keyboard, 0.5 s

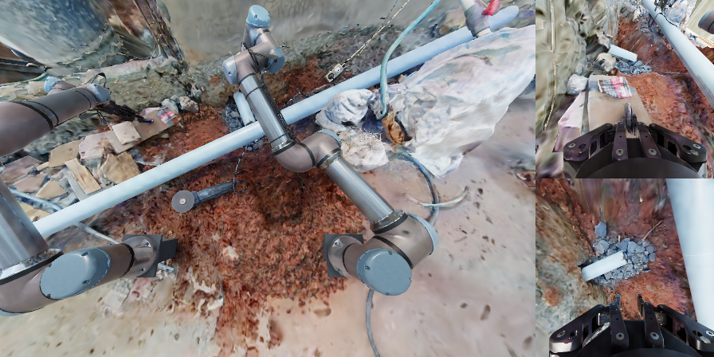R -138 631 678, -36 93 2, -5 1 -100, 36. L -758 766 584, 64 77 1, 38 -30 -88, 16. Camera 1029, 0 96 27, 100 0 0

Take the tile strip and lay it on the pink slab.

R> x1 L> f2 z16
